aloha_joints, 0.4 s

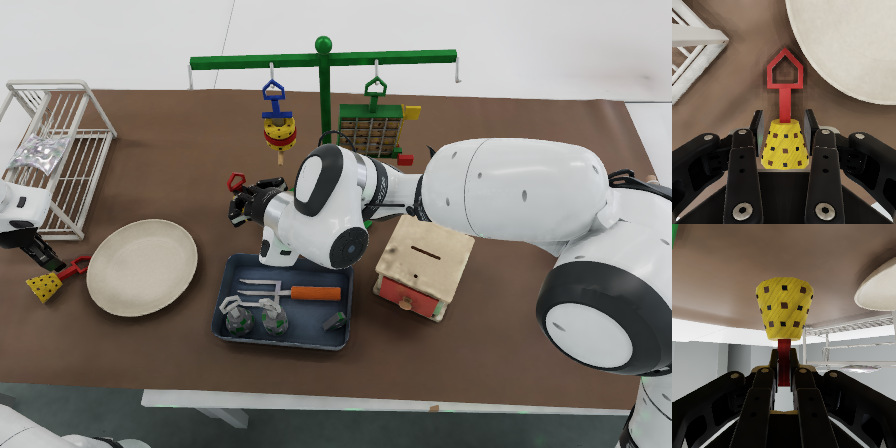R joints 28 30 22 -97 -140 170 -48, 498 209 135, 61 64 -47, -72 70 1, 13. L joints -28 -27 48 -151 25 130 45, 368 578 70, 0 0 -100, -65 -76 0, 38. Camera -14 -2 856, 52 2 -85, 3 -100 0
[-0.487, -0.471, 0.836, -2.635, 0.444, 2.270, 0.782, 0.43, 0.487, 0.521, 0.386, -1.692, -2.439, 2.962, -0.832, 0.14]

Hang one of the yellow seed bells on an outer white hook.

[-0.487, -0.471, 0.836, -2.635, 0.444, 2.270, 0.782, 0.44, 0.517, 0.494, 0.352, -1.712, -2.433, 2.960, -0.820, 0.00]
